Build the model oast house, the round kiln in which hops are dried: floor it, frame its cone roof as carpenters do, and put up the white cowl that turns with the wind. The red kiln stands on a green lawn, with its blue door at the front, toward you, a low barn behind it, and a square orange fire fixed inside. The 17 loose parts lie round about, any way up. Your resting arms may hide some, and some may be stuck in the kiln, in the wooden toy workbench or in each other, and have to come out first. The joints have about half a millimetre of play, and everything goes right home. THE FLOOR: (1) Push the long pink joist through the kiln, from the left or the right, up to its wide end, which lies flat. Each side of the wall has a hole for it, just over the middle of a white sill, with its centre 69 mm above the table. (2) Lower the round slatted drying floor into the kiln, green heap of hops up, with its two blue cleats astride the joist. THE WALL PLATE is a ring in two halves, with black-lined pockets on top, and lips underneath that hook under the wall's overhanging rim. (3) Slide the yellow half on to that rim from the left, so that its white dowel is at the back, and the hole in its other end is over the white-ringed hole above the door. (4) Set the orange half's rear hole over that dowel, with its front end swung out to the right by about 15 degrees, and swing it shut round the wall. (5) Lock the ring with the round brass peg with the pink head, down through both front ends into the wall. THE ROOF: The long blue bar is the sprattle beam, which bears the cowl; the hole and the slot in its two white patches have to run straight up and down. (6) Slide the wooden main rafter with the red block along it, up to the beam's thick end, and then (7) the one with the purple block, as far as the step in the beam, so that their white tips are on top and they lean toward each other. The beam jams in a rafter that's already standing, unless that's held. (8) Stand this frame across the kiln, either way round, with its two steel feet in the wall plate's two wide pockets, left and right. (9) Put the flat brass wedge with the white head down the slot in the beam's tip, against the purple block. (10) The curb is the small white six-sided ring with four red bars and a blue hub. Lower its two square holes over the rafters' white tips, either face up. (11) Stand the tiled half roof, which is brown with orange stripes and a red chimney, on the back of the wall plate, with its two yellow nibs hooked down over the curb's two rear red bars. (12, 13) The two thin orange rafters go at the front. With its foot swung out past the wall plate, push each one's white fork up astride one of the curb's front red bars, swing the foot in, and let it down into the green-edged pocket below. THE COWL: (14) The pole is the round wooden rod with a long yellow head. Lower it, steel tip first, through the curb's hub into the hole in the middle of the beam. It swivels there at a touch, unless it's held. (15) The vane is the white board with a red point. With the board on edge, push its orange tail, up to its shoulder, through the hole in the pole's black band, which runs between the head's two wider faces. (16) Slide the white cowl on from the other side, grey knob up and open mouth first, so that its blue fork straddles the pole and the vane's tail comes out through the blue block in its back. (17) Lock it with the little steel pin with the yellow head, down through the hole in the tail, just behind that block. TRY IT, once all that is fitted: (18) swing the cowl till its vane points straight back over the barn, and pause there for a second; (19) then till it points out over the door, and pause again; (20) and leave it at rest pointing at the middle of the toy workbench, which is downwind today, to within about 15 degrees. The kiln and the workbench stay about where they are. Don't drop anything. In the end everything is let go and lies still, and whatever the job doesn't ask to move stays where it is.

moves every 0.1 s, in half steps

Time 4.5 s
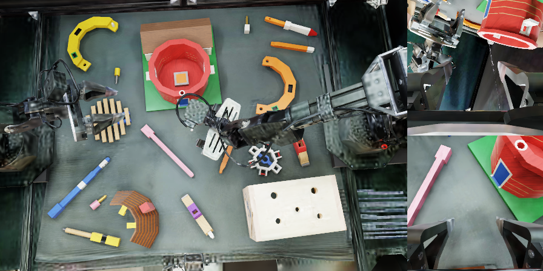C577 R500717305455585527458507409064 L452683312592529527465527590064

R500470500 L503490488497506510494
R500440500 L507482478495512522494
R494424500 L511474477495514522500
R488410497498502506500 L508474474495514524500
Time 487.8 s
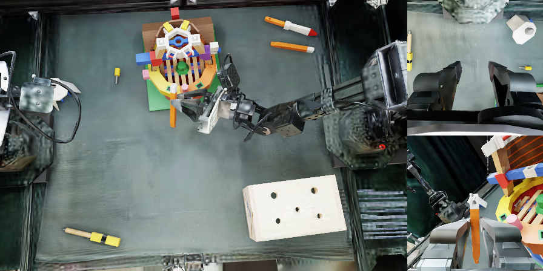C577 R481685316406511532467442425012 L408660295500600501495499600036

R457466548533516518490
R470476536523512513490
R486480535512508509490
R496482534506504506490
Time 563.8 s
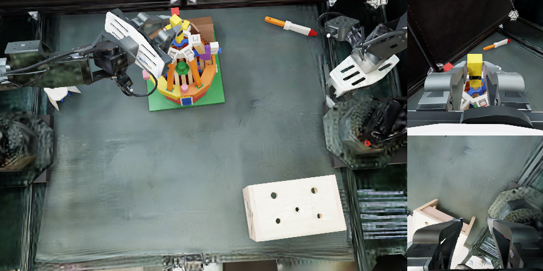C577 R571668308484597483413477456037 L486651343560549563572501430019

R487522519490546501500
R487524519490544501500
R487522523490544503500
R486524525488544503500
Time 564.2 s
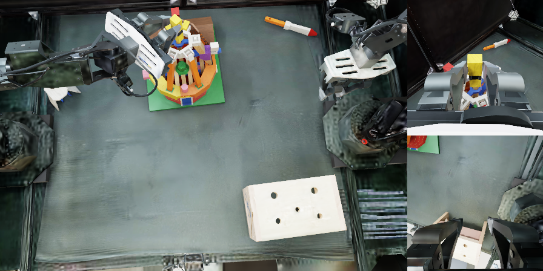C577 R568671311477596482405474482037 L486651343560549563572501430019

R484522529488546503500
R484524529488546501500
R486524531488546501500
R486522533488544503500
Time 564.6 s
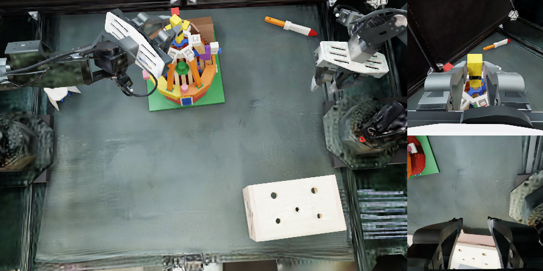C577 R565674316470594483405472510037 L486651343560549563572501430019

R488522535488544503500
R490522539488544503500
R490524541488544503500
R490524541488546503500
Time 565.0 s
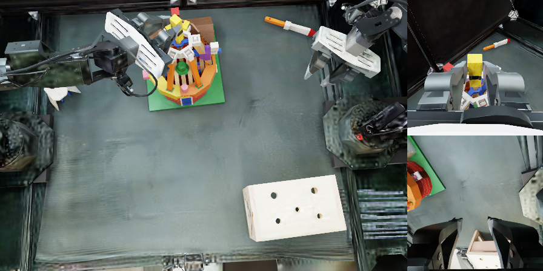C577 R563677323464592486412471537037 L486651343560549563572501430019

R491524544488546503500
R493522546488544503500
R497522550488544503500
R499524550488544503500
